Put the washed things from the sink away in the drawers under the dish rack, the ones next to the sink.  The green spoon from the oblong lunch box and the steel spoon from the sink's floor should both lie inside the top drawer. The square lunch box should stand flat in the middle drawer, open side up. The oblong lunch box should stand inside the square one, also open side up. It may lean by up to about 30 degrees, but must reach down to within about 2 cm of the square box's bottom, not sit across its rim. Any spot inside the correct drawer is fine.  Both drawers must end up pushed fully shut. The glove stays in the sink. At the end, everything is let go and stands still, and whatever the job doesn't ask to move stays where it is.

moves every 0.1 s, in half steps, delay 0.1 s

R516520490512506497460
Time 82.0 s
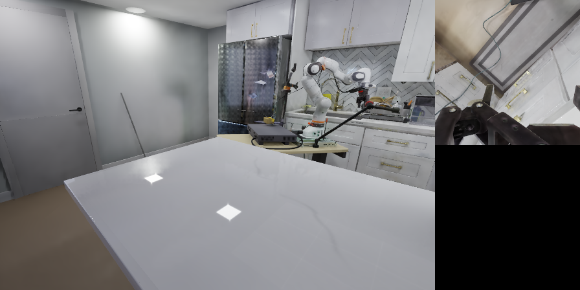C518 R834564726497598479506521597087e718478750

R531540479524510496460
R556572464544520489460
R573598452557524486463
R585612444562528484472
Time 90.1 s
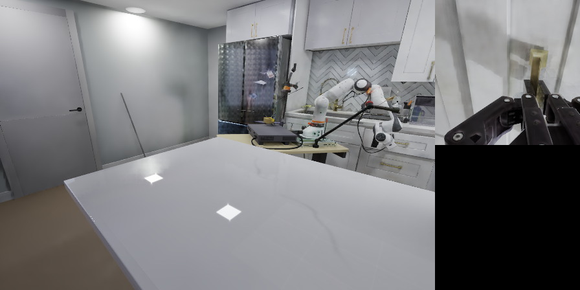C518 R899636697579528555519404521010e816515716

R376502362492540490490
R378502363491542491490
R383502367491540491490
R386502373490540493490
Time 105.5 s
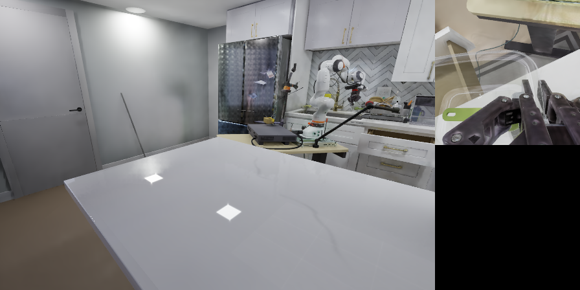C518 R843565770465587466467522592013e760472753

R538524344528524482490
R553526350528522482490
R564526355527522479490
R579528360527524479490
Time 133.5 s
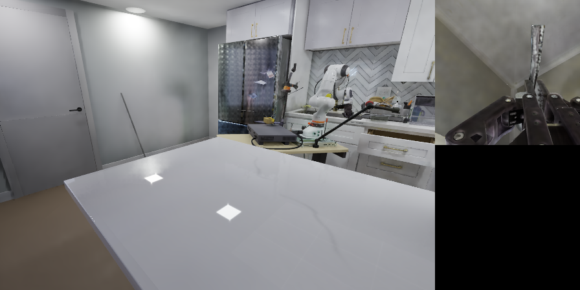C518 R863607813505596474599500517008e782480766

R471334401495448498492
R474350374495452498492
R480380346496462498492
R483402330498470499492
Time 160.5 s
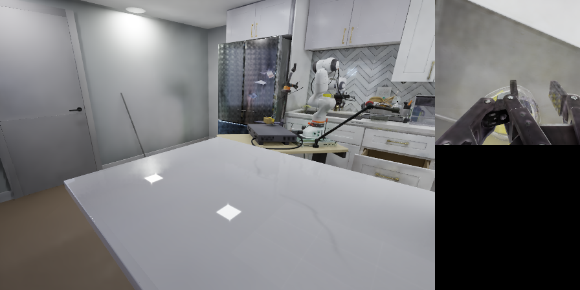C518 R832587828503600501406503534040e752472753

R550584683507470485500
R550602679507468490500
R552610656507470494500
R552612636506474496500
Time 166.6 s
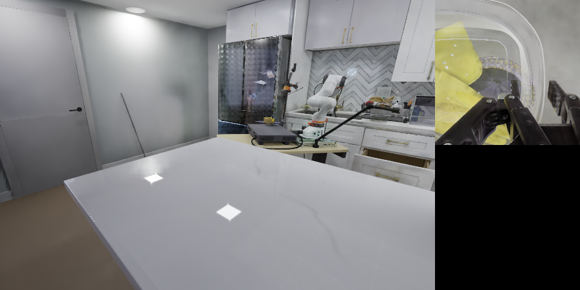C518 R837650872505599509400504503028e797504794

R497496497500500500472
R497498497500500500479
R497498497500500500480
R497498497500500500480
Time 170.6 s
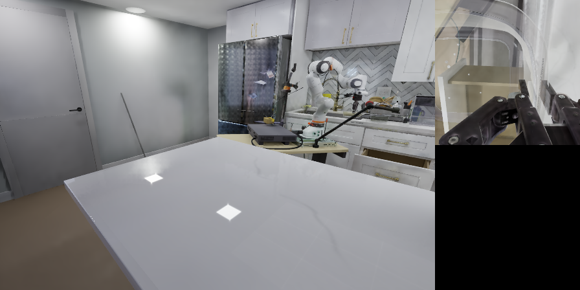C518 R839581751496600501574503567020e730474743

R565546328501578498490
R570552327501580498490
R578554325501582498490
R583554323501582498490
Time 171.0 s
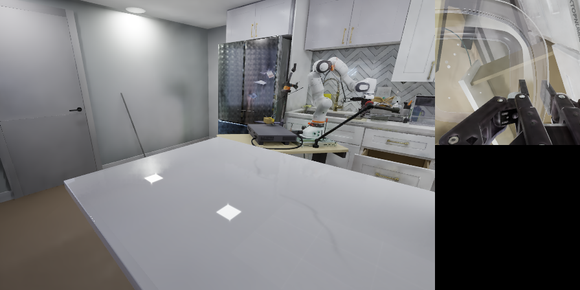C518 R845589726499600504595499531020e740472744

R589562323500584500490
R592570327500586500490
R596586333500588500490
R597598335500588500490
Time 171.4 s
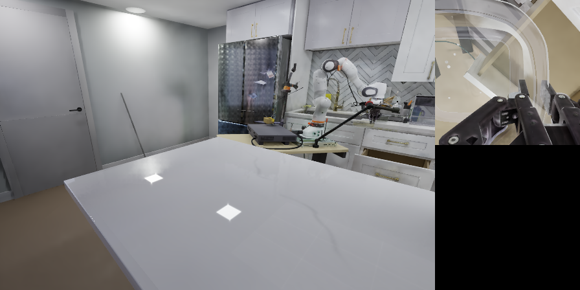C518 R853598701503600503599497487020e758472741

R597614344501588503490
R597624351501588503490
R596638361500588504490
R596648372502586505490
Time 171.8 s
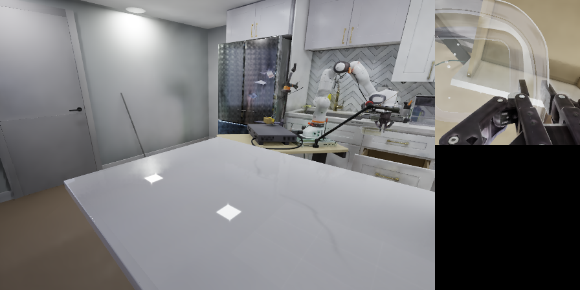C518 R862613681505600502583497444020e782479735

R594662387503584503490
R595672398505582504490
R588668417505574502490
R583662434505566502490
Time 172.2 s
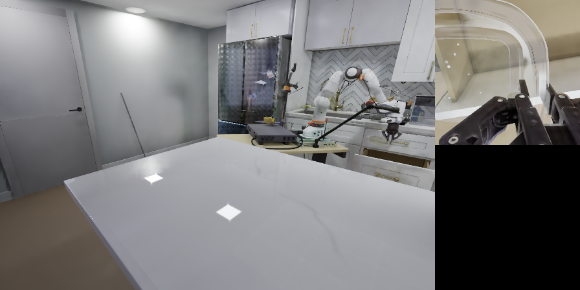C518 R870634666503600501551500414020e803493729

R574636454506550501490
R565612468507538499490
R556580479506526496490
R545556488506518496490
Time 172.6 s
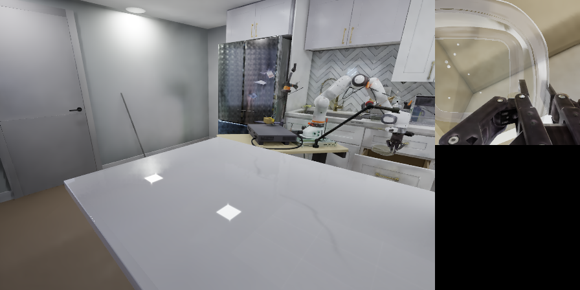C518 R876650661502600502529501404020e814507724

R536536492506510496490
R531524499506504496490
R527520504506500496490
R523518506506500496490
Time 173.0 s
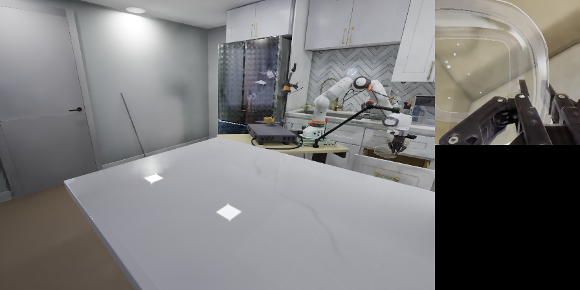C518 R878652659502600501525500403020e816511723

R521520507506500496490
R521520507506500496490
R517518506505498498490
R510514502
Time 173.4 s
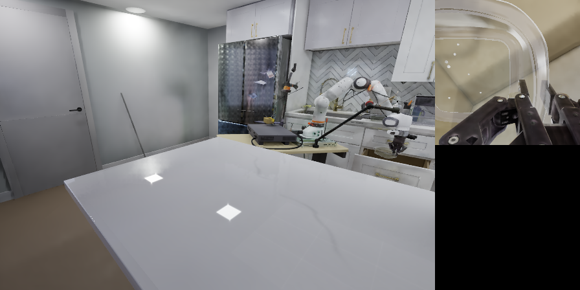C518 R880654660504600502524502403020e817512723

R504508502
hold
hold
R499494502
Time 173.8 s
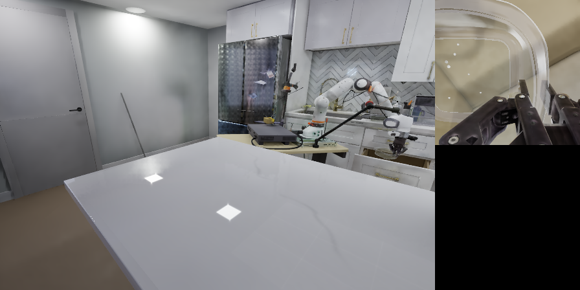C518 R880655660504600504525503403020e817514722

R499496502
R497496503
R497496503
R497496503
R497496503
R497496503
R497496503
R505528494498502499490
R513558486
R524612476496504498490
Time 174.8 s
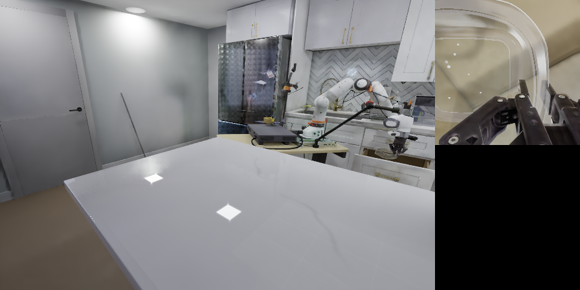C518 R881656660504600504525503403020e818516721

R536658464495506498490
R539688458493506497490
R539702458491506496490
R536688464491504496490
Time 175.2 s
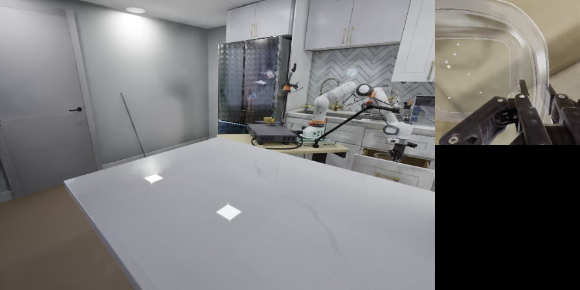C518 R883676658503600504524503403020e822530717

R536670468491504496490
R534642474494504495490
R532622477494506495490
R529602480496506494490
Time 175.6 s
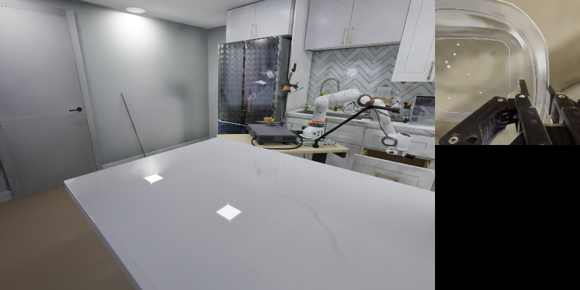C518 R884697656503600502524501403020e824550714

R524590482495504496490
R519576487495504496490
R516564490497504497490
R512552492
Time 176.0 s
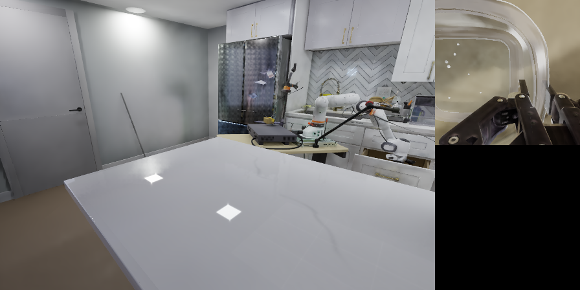C518 R886707654504600501523500403020e824561712

R511542494
R508534497
R504528500
R502524501
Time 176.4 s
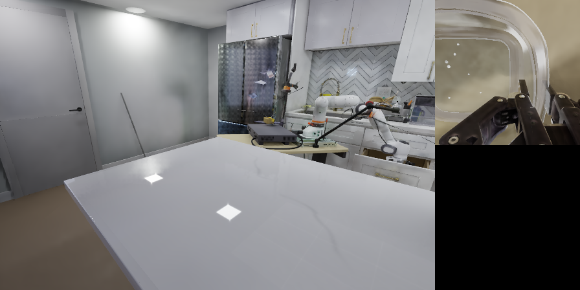C518 R887710653506600501523500403020e823565712

R501522503
R501520503
R499518502
R498518504
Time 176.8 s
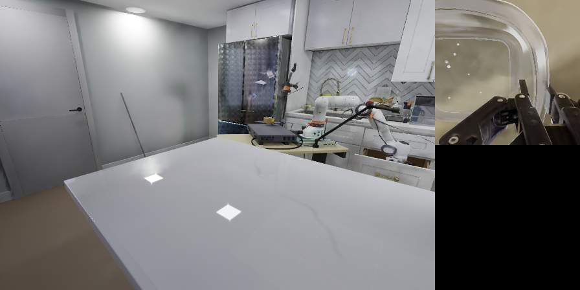C518 R888710653506600501523499403020e823567712

R497516503
R497512501
R500506500
hold
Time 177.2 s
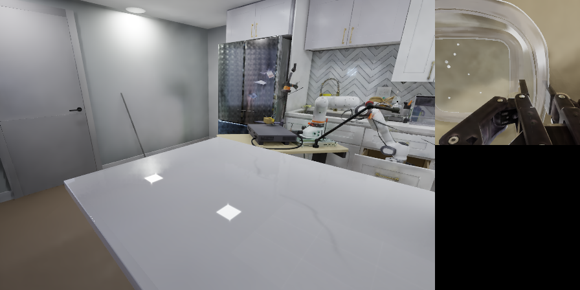C518 R887713654506600501521500402020e822568712

hold
hold
hold
hold
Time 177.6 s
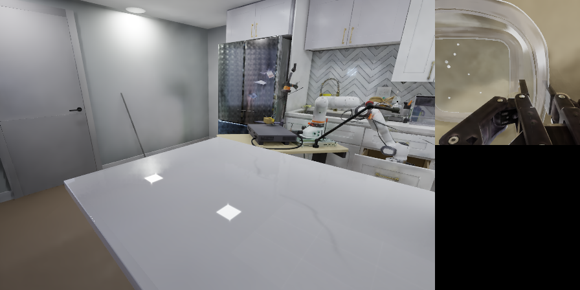C518 R887713653506600501522499402020e822569712

hold
R497498501500500500520
R497498501500500500520
R497490501499500502520
R497480501499500502513
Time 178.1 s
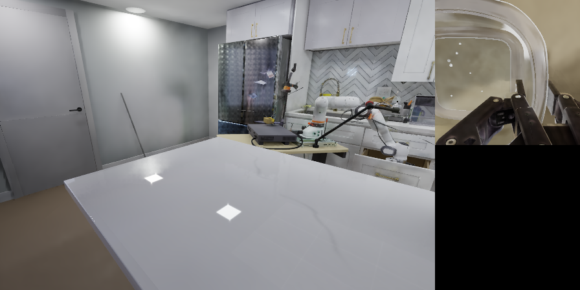C518 R887713653506600501522499402035e822568712

R498458504
R499436506501500503500
R497396512505500504500
R495364522507500503500
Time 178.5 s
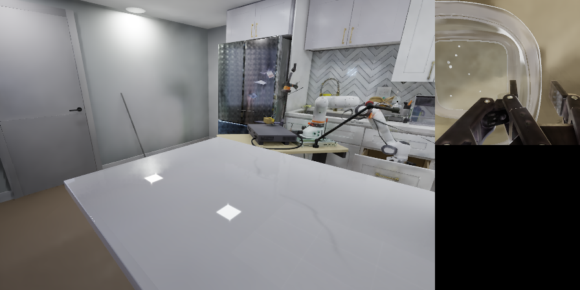C518 R889708652507600500521499402041e823563712

R492328532513498501500
R489304543519498498500
R485290552523496493500
R482284560526496490500
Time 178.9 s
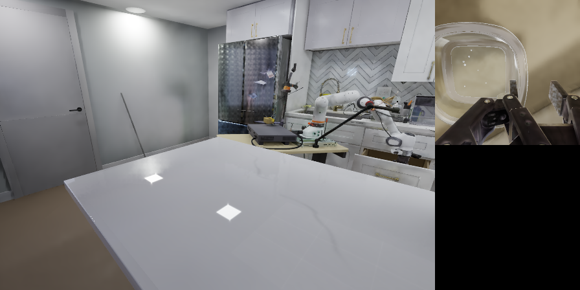C518 R893684653508600505521503402041e822544712

R480284563531496485500
R479288565532496482500
R477292569531498481500
R478296573527500479500
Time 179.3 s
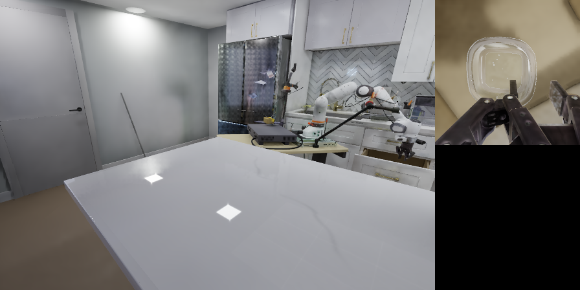C518 R895654658515597518523515404041e816520712

R476300581523502478500
R473304589521504479500
R466310599518506480500
R460314603514508478500
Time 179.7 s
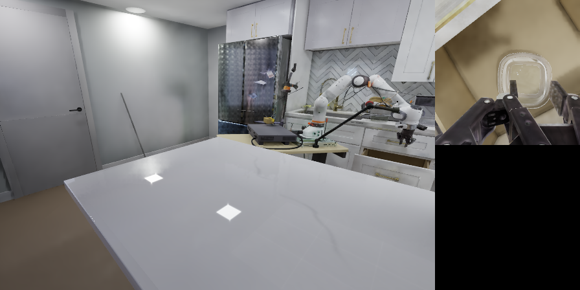C518 R895626668524593527523522405041e805501717

R454320611510510478500
R449324617507512479500
R444330628502514481500
R442336632499516484500
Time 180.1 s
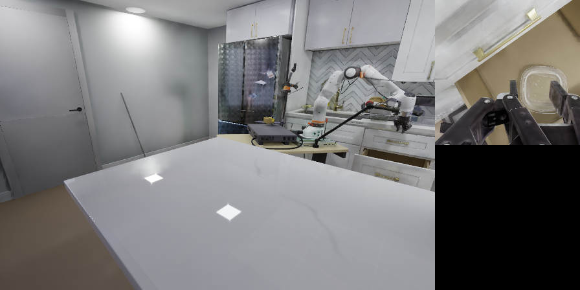C518 R892600682533589530523523406041e789484727

R449344640493518486500
R457352643490518489500
R471366650486516496500
R488378653484514501500
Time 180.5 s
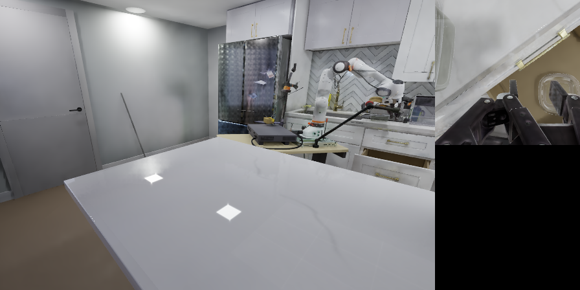C518 R888578703538589525519519404041e770474740

R506404641484510506500
R521426626485508509500
R527454596489508510500
R529472571492508512500
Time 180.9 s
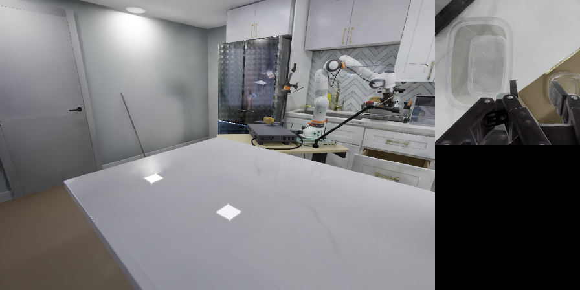C518 R890566723535592517517511402041e760471748

R528482539498506510500
R526486521499506506500
R523490506
R520494500
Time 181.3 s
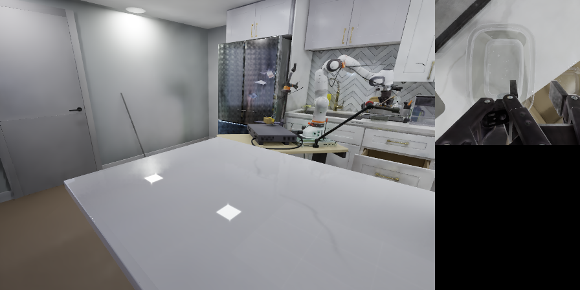C518 R891564731530595512516508402041e760471749

R518494499
R515492500
R515492500
R513492501
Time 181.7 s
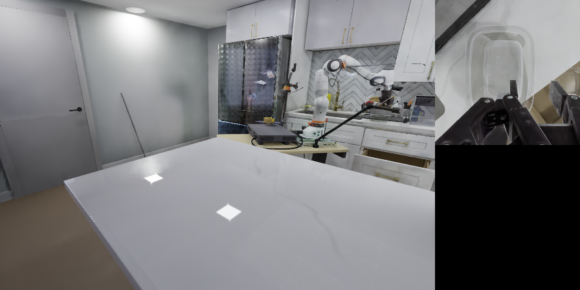C518 R893563730530595512515508401041e761472749

R509496500
R504498500
hold
hold
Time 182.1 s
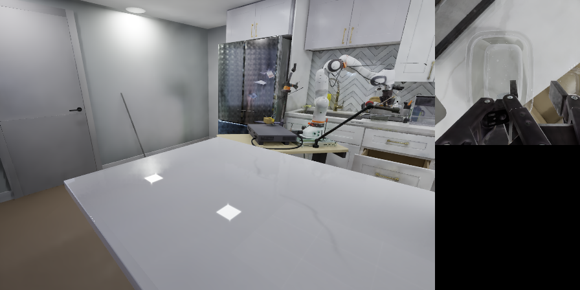C518 R894563730530595513514509401041e762472748

hold
hold
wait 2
R497526501
R495552498499500497500
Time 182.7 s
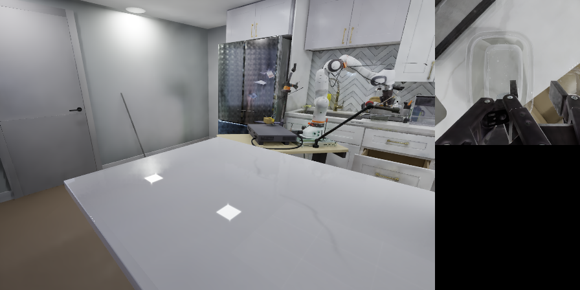C518 R894563730530595513514509401041e763472748

R494582495
R494602493
R496602494495500496500
R499592493496498494500
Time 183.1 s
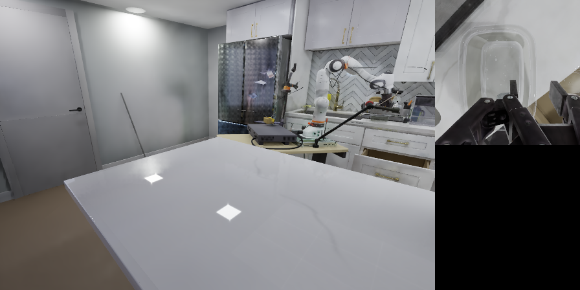C518 R893575730529595513512510401041e766472747

R500570496496498494500
R500552496496498494500
R500534496496496494500
R499524497496496494500
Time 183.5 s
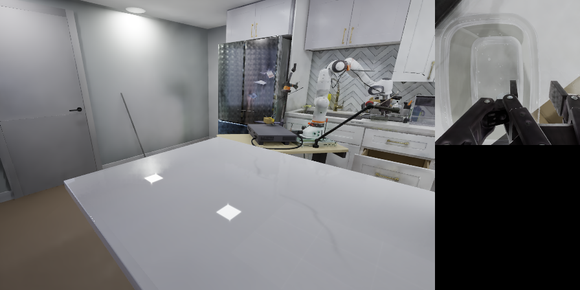C518 R894584730530595513511510401040e770473746

R497516497496496494500
R497512497495496496500
R497508497495496496500
R497506497495496496500
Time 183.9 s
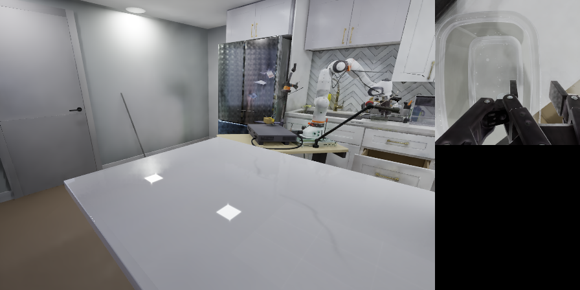C518 R894586730530595513511510401041e771474746

R497506497495496496500
R497506497495496496500
R495506498
R496504498
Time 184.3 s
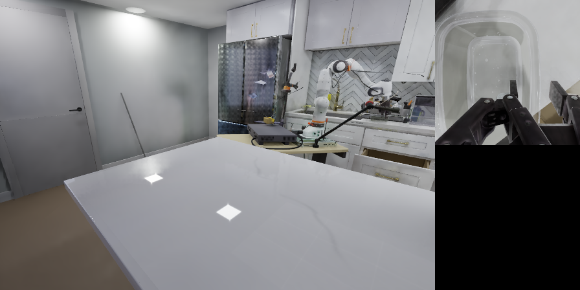C518 R894586730531594512513508401041e771474746

R496500500
R497496501
R497496501
R497496501
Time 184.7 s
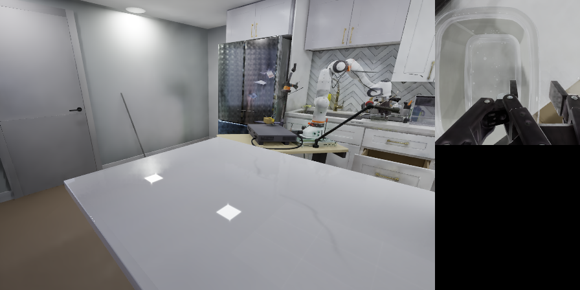C518 R894587729531594511513508401040e771474746

R497496501
R497496501
R497496501
R497498501
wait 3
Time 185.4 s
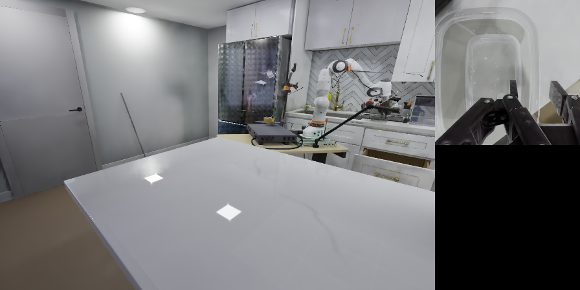C518 R893587730531594511514507401040e771474746

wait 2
R500498500502502501460
R500498500502502501460
R500498500502502501462
R500498500502502501471
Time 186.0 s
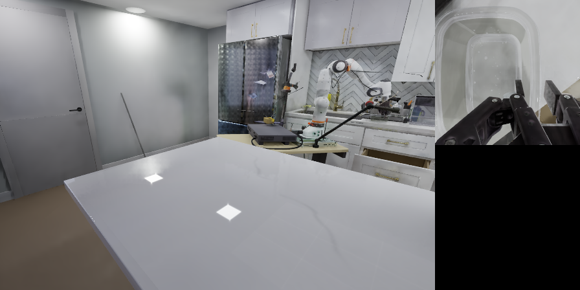C518 R893587730532594511514507401020e771473746

R500498500502502501480
R500498500500502500486
R498496490500500500487
R493492481501500498487
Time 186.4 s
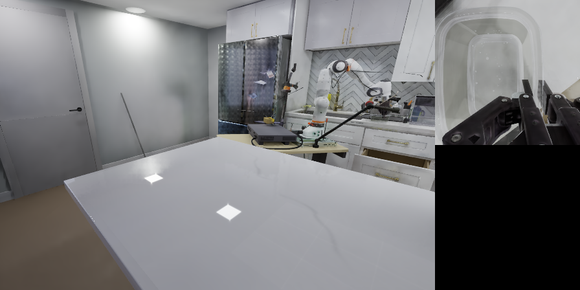C518 R893586730532594512513508401014e771473746

R484484453503496499490
R473476428503492499490
R458464391502488501490
R449454362504484502490
